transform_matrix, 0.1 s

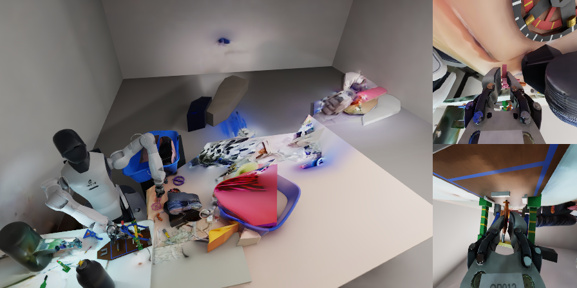R 490 133 115, 34 61 -71, -89 45 -4, 7. L 219 448 71, 11 -12 -99, 75 66 0, 10. Camera 1532 217 1658, -66 42 -62, 53 85 0
right matrix: -0.296 -0.891 0.344 0.490 -0.652 0.452 0.609 0.133 -0.698 -0.044 -0.715 0.115; gripper: 0.007
left matrix: -0.653 0.749 0.111 0.219 0.738 0.663 -0.124 0.448 -0.166 0.001 -0.986 0.071; gripper: 0.010

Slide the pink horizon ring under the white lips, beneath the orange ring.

right matrix: -0.292 -0.889 0.354 0.490 -0.647 0.456 0.612 0.136 -0.705 -0.050 -0.707 0.121; gripper: 0.000
left matrix: -0.652 0.750 0.111 0.219 0.739 0.662 -0.124 0.448 -0.166 0.002 -0.986 0.071; gripper: 0.000
